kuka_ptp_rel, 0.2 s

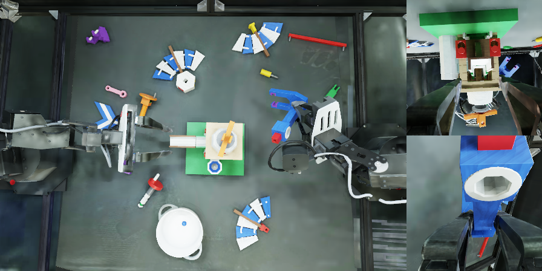R joints 4 -24 57 -57 49 17, 119 -208 125, 60 38 -70, 66 27 71, 20. L joints 15 -7 64 27 -30 163, 42 92 102, -1 -87 -49, 100 -2 1, 43. Camera 2 -4 694, 9 2 -100, 1 -100 -2

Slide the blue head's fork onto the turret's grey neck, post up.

R: PTP_REL {A1 2.11, A2 -3.69, A3 -0.32, A4 2.62, A5 -3.33, A6 9.80}
R: GRIP(0.0)
L: GRIP(43.6)
